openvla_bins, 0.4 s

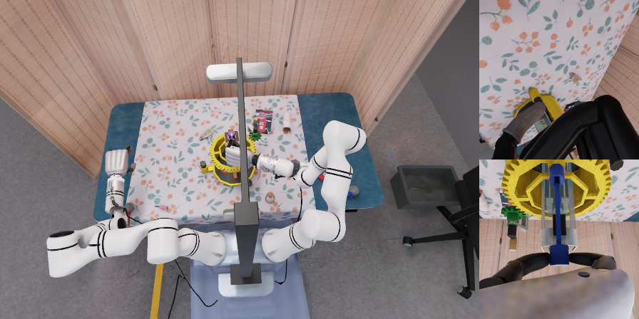R -21 -46 1087, -14 -36 92, -99 14 -9, 22, tips -7 98 118, -21 117 147, -26 82 95, -39 82 75, -57 86 66. L -444 -1 1129, 42 -11 90, -16 -99 -4, 32, tips 16 92 117, 38 127 140, 39 81 90, 54 82 79, 65 87 60. Camera 1245, -2 -48 -88

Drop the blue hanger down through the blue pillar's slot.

127 131 134 126 132 132 31 128 128 128 128 128 128 128 128 128 128 128 128 128 128 128 128 128 128 128 128 128 91 128 128 128 128 128 128 128 128 128 128 128 128 128 128 128
